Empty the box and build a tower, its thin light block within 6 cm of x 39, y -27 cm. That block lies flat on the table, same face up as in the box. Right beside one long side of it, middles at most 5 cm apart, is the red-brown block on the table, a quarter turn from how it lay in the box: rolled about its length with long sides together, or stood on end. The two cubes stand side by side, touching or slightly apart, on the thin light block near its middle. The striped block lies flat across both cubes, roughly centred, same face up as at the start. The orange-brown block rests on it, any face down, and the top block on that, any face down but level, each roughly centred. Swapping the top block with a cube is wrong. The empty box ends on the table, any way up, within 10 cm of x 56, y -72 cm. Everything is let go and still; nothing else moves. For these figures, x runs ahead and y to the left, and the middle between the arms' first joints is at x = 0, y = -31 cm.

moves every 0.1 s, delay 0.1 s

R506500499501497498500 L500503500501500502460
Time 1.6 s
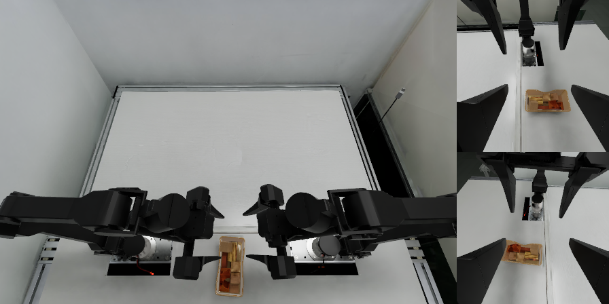C560 R510640275423564498496498600087 L496643274575566495492500400086

R512501498502494496500 L500505500502499504460
R531503495503485491500 L499523499507498510468
R548505492504477486500 L498541499511497516490
R546508492503478487500 L497561499514496522509
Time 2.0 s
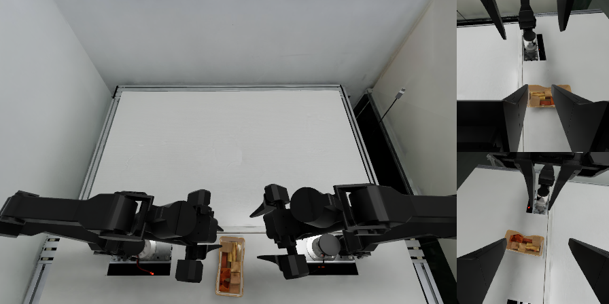C560 R519641274430571490482497598086 L495649274568573500493506400037

R536512494502482491500 L497570498514495524500
R518508497501490496500 L498569498513496521500
R506504499501497499500 L498564498511497518500
L499542499507498511500
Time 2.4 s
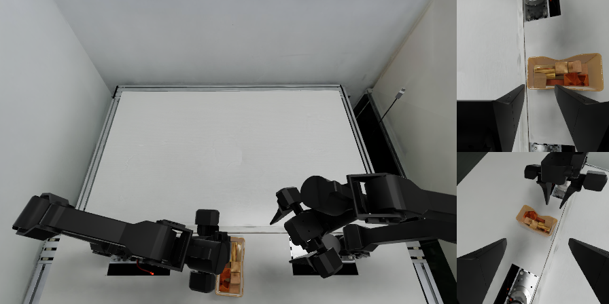C560 R531644272442578477461498592086 L494676273542589519494523403040

L499523499503499505500
L501507499
L501502500
hold
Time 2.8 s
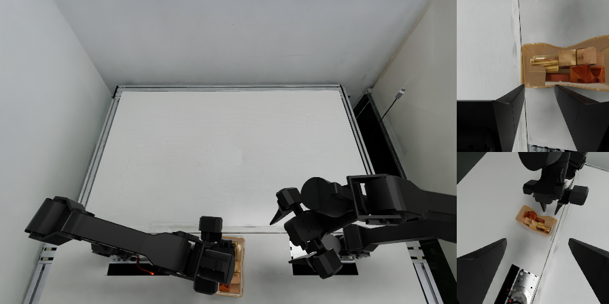C560 R531644272442578478462498592086 L494685273535591523493527404040

hold
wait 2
R500499500499500500460 L501502500
R500499500499500500460 L502504501
R500500501500500500469 L506515505
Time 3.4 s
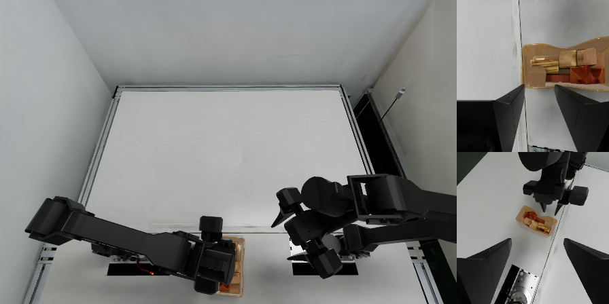C560 R531644272441578477462498592061 L494685273536590523494527404040

R500501500500500499491 L511525507500501500500
R500500500500500500509 L511527507
L509522505
L505513503
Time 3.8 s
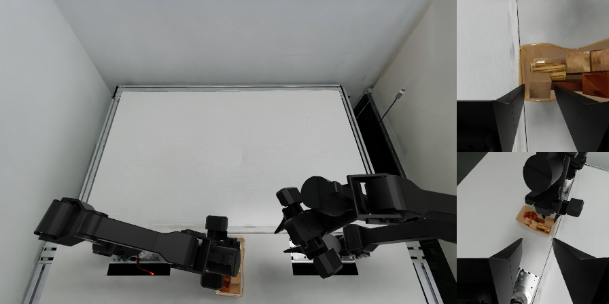C560 R531644272442578477462498592040 L498693276536590523493527404040

L502506501
L501501500500500500460
L500501500501500500460
L500501500501500500473
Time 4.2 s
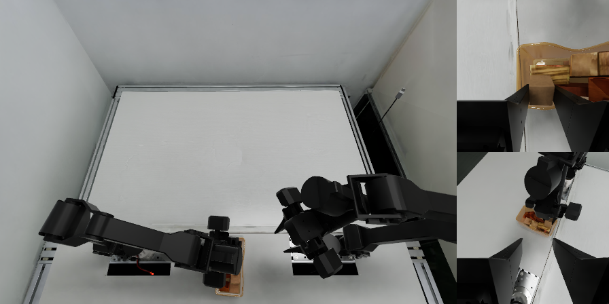C560 R531644272442578477462498592040 L499696276536590523493527404026

L499501500500500500476
L499499500499500500476
L500496500500500500476
L500479501
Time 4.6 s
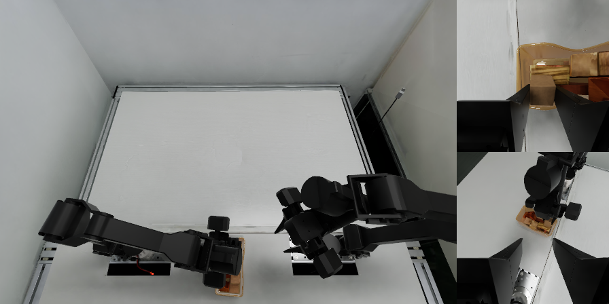C560 R531644272442578477462498592040 L498696276536590523493527404025

R500500500501499499500 L500462501
R506507499505493497500 L495462506498497500490
R511513499508487495500 L489472511496495501490
R508528496513477492500 L473487528492488504490
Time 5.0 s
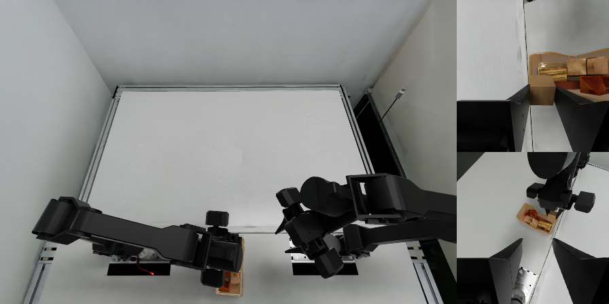C560 R532645272445580477457496590040 L497684277535591523494526404025

R502539493515470490500 L462495540488483505490
R486546490515465490500 L453503550486478508490
R472546488513464490500 L450505552486477509490
R453547486511464490500 L449515553487476510490
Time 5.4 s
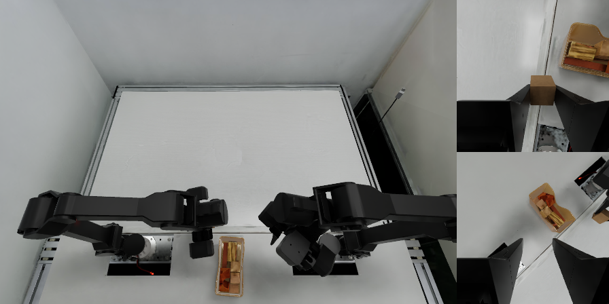C560 R530661269467591474423489562040 L482682294522597514518510402025

R441546485509463491500 L449525553488476510490
R435542485505467492500 L449533553489475511490
R434538485503472493500 L449536553490475511490
R457526490501483496500 L456535547492478510490
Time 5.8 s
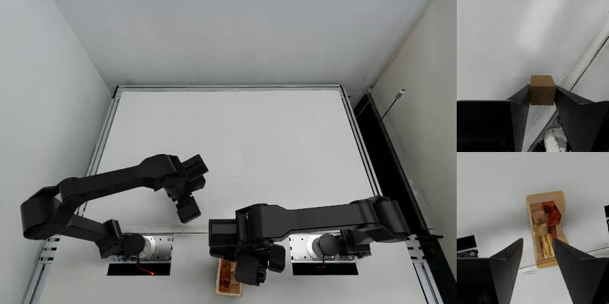C560 R507679263491596473402496518040 L461692315504600502550500413025

R480515495501492498500 L462532540494482510490
R494505499 L478521523497490506490
R498501499 L490511511499495503490
L498504503
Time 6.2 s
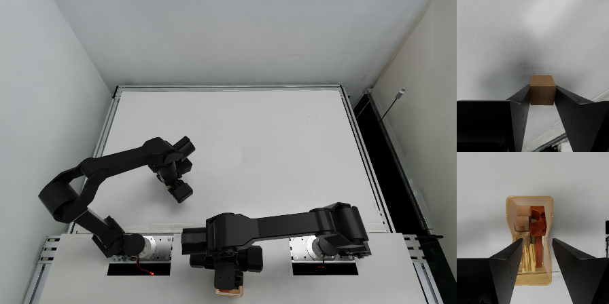C560 R499685261497596473400499507040 L449703329494600495567500426025

hold
hold
hold
R499503500 L500505501
R498505499500499500500 L501510501500500501490
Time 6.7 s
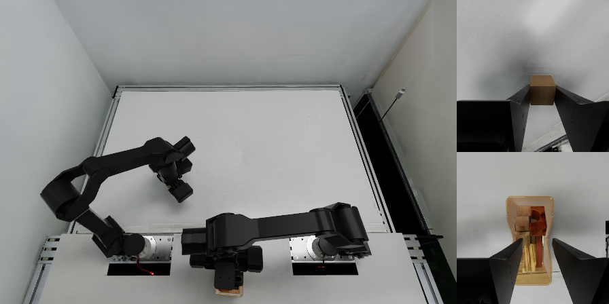C560 R499685261498596473400499507040 L449704329493600494568500426025

R498516496 L500513500
R499527493 L500513500499501501490
R499525493 L500510500
R499517496 L500506500
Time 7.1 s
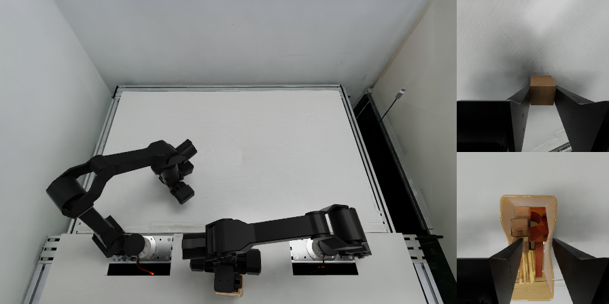C560 R498692260498596473400499506040 L449708329493600494567500426025

R501508498 L500502500500500500521
R505504499 L499500500500499500521
R505501498 L499500500500499500520
R504501497
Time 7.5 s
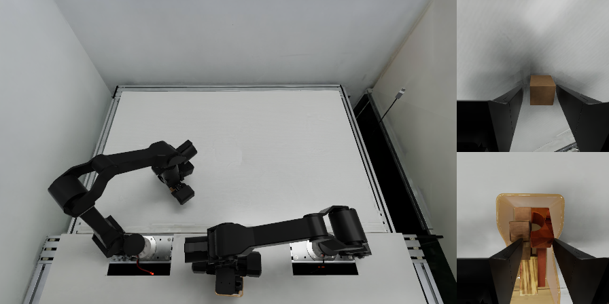C560 R499695259498596473400500506040 L449709329492599493567500426045

R502501495 L500498500
R501503492 L500496500
R498502495500500501460 L500478500
R496501498500500501460 L500461499
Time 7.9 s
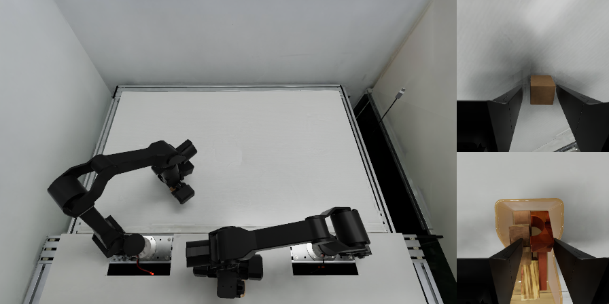C560 R500696257498596473400499506034 L449707329493600494568500426045

R496500500500500500473 L499449499
R497500501500500500475 L499447499
R498501501500500500475 L499462500500500500494
R499501500500500500475 L499478499500501500494
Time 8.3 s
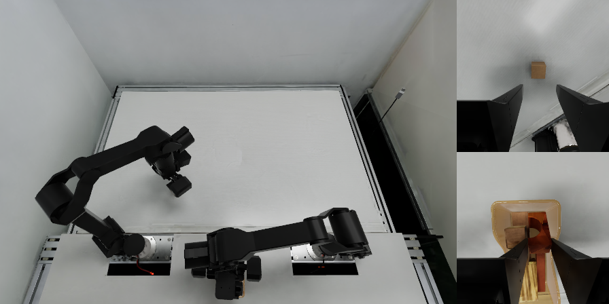C560 R498696256497596473400499506026 L449689329492599493568500426043

R500490500 L500492500
R500482500 L500497500
R501464500
R501449500
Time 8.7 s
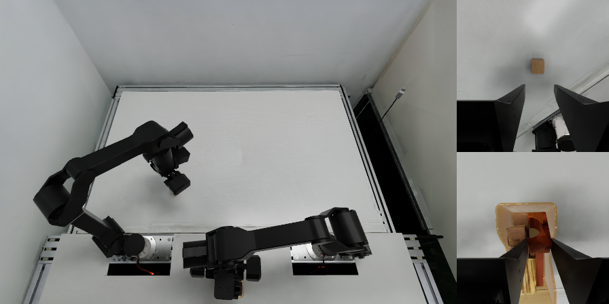C560 R498691256497596473400498506026 L449685329493600493567500426039

R503453505501503501490
R507464510502506500490
R516482530507520502490 L500500499
R527494547510532504490 L501500498500499500500
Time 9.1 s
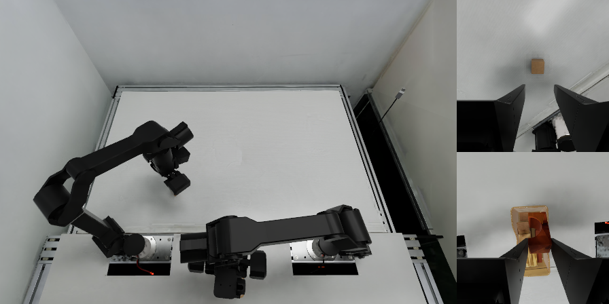C560 R500674260495597476401498513026 L449685329493600493567500426039

R533501558511540508490 L513499487502494499500
R535502562510542510490 L524499475504490498500
R536501564508543513490 L538500460506484497500
R536500565506543515490 L547500452507481496500
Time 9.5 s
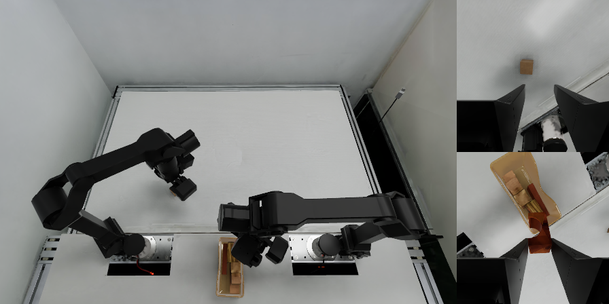C560 R514674282477597498423483561026 L456685322494600497574502432039

R537502564504542518490 L551499447507479495500
R537503564503541520490 L551499447506480494500
R537513564500540523490 L551499447506480493500
R537522564499538526490 L551499447506479493500
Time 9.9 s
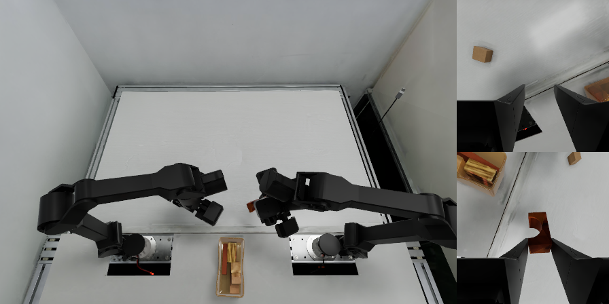C560 R529675308460589523476465591026 L476685302500600507589503455039

R538531564497536528490 L550498448506479493500
R537533564496534530490 L550499448505480492500
R537534563495531532490 L542503456504484493500
R538535562494528534490 L534507465503487494500
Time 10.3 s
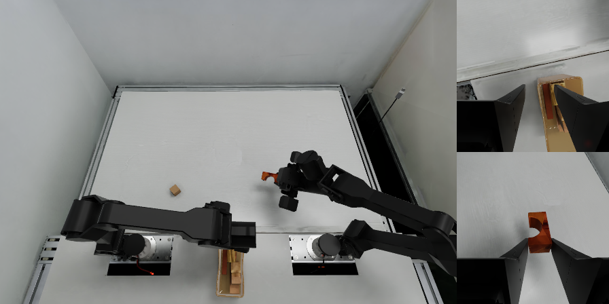C560 R544688334445571545536472589026 L496685281507598517598496482039

R531530551495522529490 L519507482502492497500
R524526540496517523490 L508504492501496499500
R512516522497510512490 L501502499
R506508509499505505490
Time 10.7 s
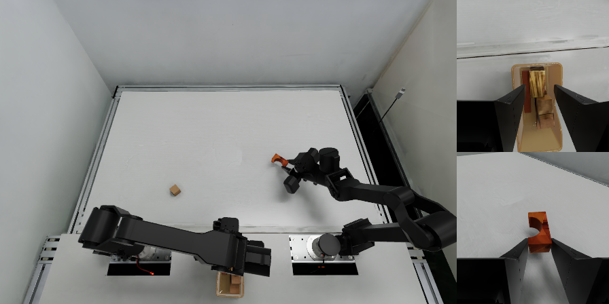C560 R555699353438552559567496574026 L503688275509597521599493491039

R500503501
R501502500
hold
hold
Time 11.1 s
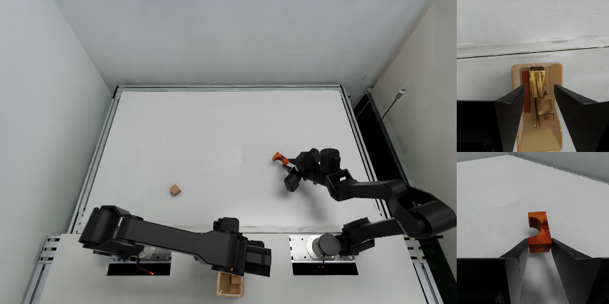C560 R556701354438551560569499572026 L503688275509597521599493491039

hold
hold
R501505500499500499490 L500502500499499500500
R501510500498500498490 L500504499499498500500
R502514500 L501516501500497500500
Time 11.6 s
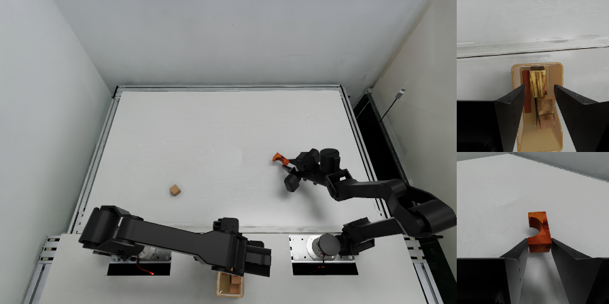C560 R556702354439552559569499572026 L502688274509597521599493492039

R501514500 L503527504
R501511500 L503530505
R500507499 L503525505
R500504499 L502515503
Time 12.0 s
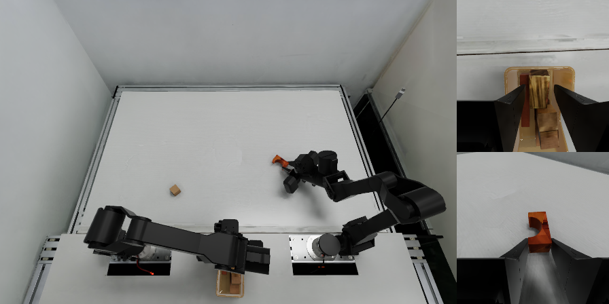C560 R556706354439553559569499572026 L503697276508597521600493495039

L500507502
R500500500500500499521 L500502501500500500461
R501500500499500499521 L500502500500500501461
R500499500500500500520 L500501500500500501474
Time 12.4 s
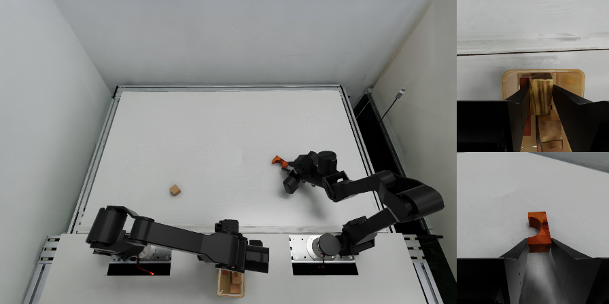C560 R556707354439554559569499572036 L503700276508597521600493494026

R500497500 L500501500500500500476
R500480499 L501500500499500500476
R501465499 L500499500500500500476
R500453498 L500481500
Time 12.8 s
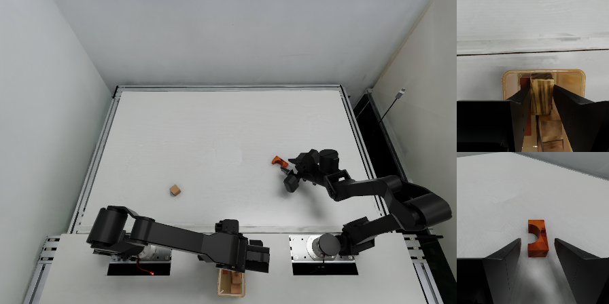C560 R556702354439553559569498572046 L503700276508597521600493495025

R499450497 L499465500
R490464485495499501478 L499452501
R483481473489499503478 L498448502
R471495456484504502491 L491463512498496499490
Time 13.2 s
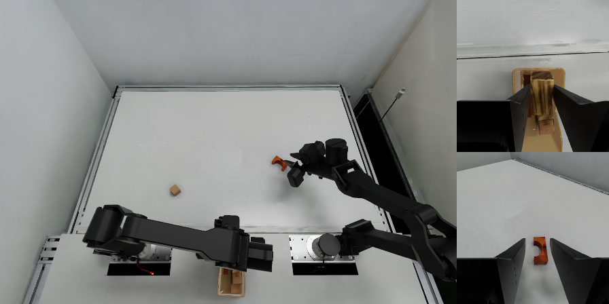C560 R554686350438555556568502573024 L503686277507597521600494495025

R464499446482509499509 L482480522497494499490
R461502440481513497500 L470495538496489499490
R461501440481514496500 L461499549495486498490
R461500439482515496500 L455501556494484498490
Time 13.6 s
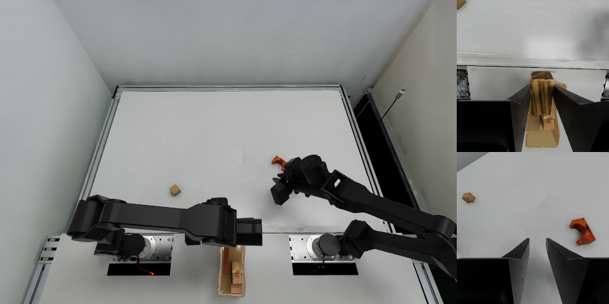C560 R539685329446569548577517561022 L494678288507598518599492506025

R462501439482515496500 L455500556494485498490
R462501439484515495500 L455500556494485499490
R461500439484516495500 L455501557494484499490
R461499439485516494500 L454508557494484499490
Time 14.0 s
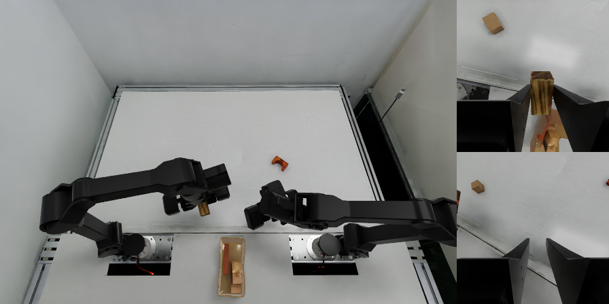C560 R523686305460582540589524539022 L476679311506599511595492529025

R461499440485517494500 L454515557494484499490
R462501440486516493500 L455525557494484500490
R462502441487517494500 L455532558494484500490
R472506454491513495500 L457536556494484501490
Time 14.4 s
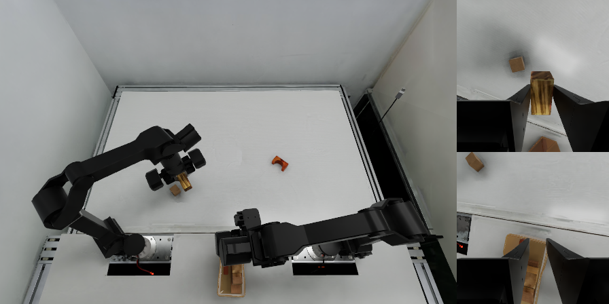C560 R507686281476592531597521513022 L458686334505600503586495551025

R480509468494509496500 L458535554495485501490
R490507486497504497500 L469528540497489500490
R497503495 L480522526498493500490
L492511512499497500490
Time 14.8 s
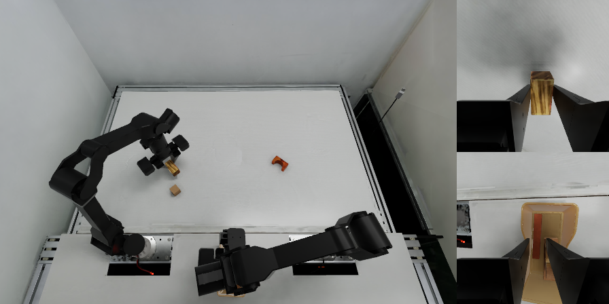C560 R499689270484595526599517500022 L443699352503600497575499566025

L497504504
hold
hold
hold
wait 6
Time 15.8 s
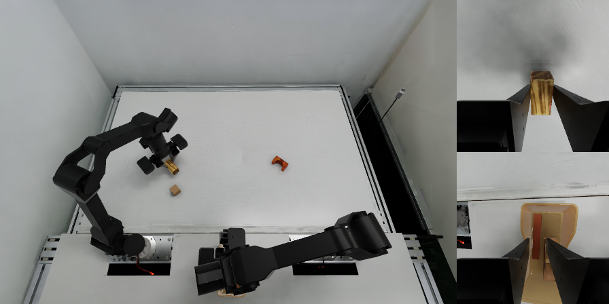C560 R500690270484595526599516500022 L441701354504600496574500568025

R501501500 L500505500
R502502500 L500510500499500500490
R501513503500501500500 L500513499
R499523505 L500512500
R496526507 L500509500
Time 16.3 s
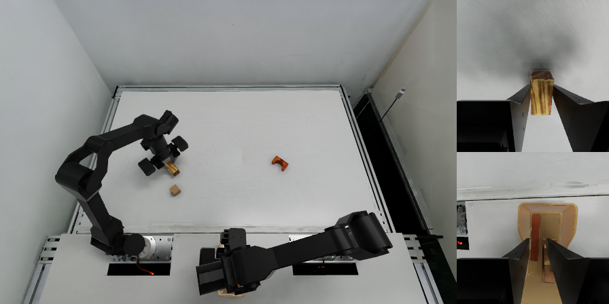C560 R500692270484595526599516500022 L441705354503600496574500567025

R495526506 L499505500
R497521504 L500502500500500500521
R499516502 L500501500500500500521
R500510500 L500501499500500500520
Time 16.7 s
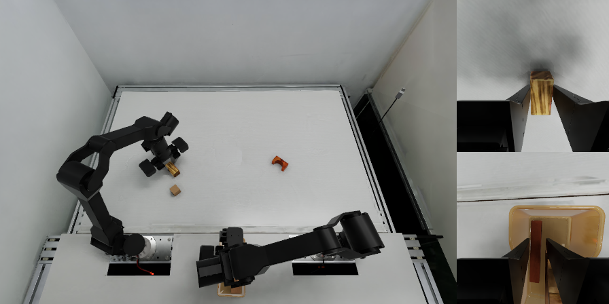C560 R499702273484595526599516499022 L441707354503600496574500567034

R501506499 L500501500
R499502499500500500477 L500497500
R499501500500500500477 L500493501
R499501500500500500488 L500476496500502499500
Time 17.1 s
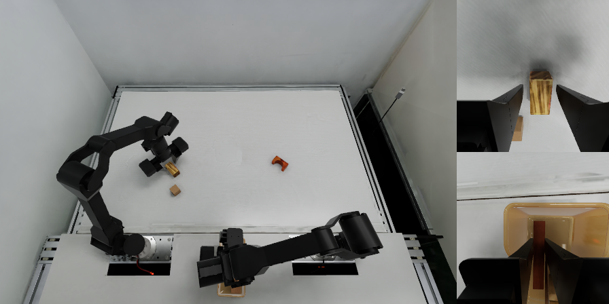C560 R499704273484595526599517499012 L441706354504600496574500567045

R500501500500500500489 L500458493500504499500
R500499499500500500489 L500454477500512498500
R500498500500500500489 L500459463501519497500
R500480500 L495478448502527496524
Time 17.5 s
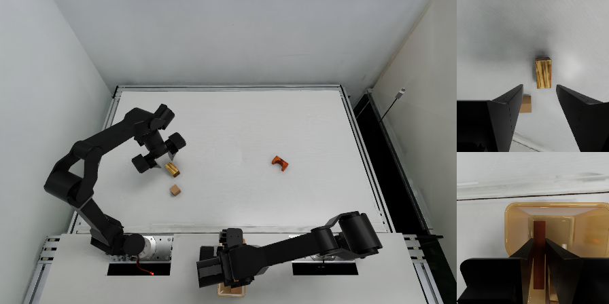C560 R498703273484595526599517499012 L441691348505600496581498559045

R501463500 L491493439502531495524
R501450501 L489502434502534495513
R501448501 L489501435504534494500
R499464513500499502490 L495502437504533494500
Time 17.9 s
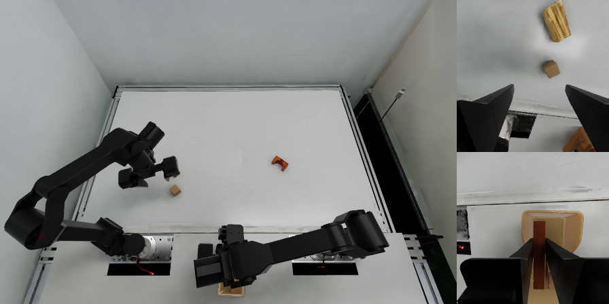C560 R498689273484595526599517499012 L438686324511599495598490520069

R498479526499498503490 L502502440504533494500
R496494547499496506490 L514501445505532494500
R494498562498494508490 L523501448506533494500
R493500571498493509490 L529500451506533494500
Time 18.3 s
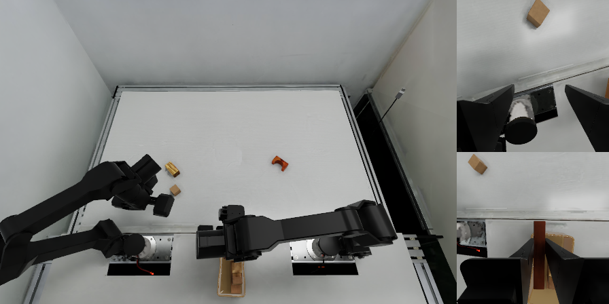C560 R497681286478594524597522503012 L441686301518598495594481472069

R493499572498493509490 L532500452506532494500
R493498571498493510490 L541499456507532493500
R493498572499494510490 L548499458508532493500
R493503571499493510490 L560498463509532493500
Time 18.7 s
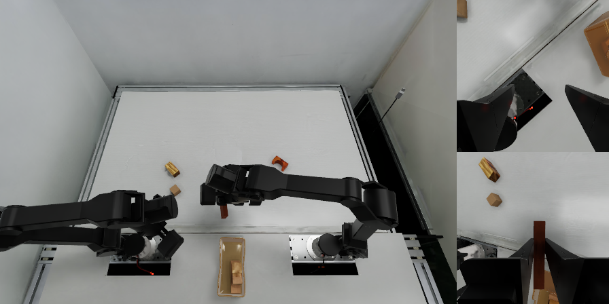C560 R495681315463591518593536510012 L456686282524597494570478432069

R493508571499493510490 L568498466509531494500
R493519572499493510490 L573499469510531493500
R492527572499494511490 L574498469511532493500
R493533570500494510490 L564500471510529494500
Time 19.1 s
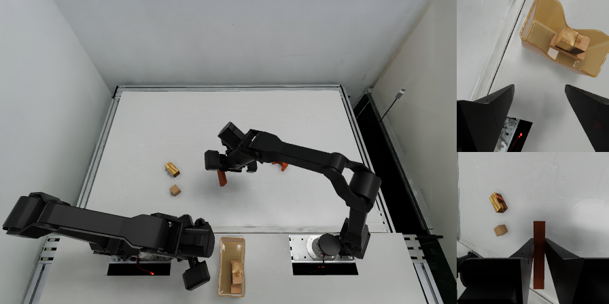C560 R492686344449585513586548517012 L483686268530595494532484407069

R493534567500494509490 L553503472509525494500
R494526548500495507490 L533507482506516496500
R496519530500497505490 L518509490504509498500
R497509512 L507506497502503500500
